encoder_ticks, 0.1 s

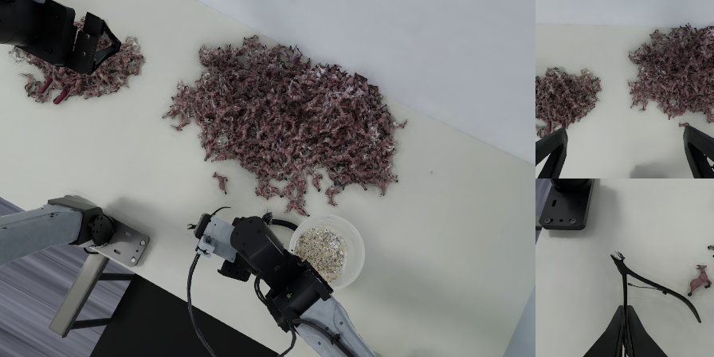R joints 67 94 45 3 -19 -18, 104 84 70, -5 72 -69, 100 6 -1, 4. L joints 12 78 99 -85 7 11, 278 348 314, 47 -2 -88, 0 -100 2, 98. Camera 152 6 753, 13 6 -99, 45 -89 0
2816,3117,2555,2080,1832,1845,4,2186,2932,3178,1086,2128,2168,98

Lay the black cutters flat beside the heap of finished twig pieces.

2846,3213,2640,2085,1898,1904,0,2186,2932,3178,1086,2128,2168,98
